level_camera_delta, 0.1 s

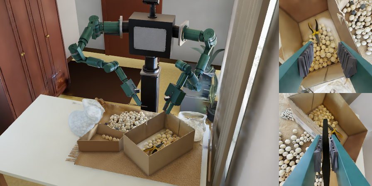R -3 1055 1424, 53 74 -41, -17 -38 -91, 13. L 173 1070 1367, -42 86 -29, -32 16 93, 40. Camera 1335, 0 56 83, 100 0 0

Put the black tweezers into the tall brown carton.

R498503501501501500487 L496500501499502500501
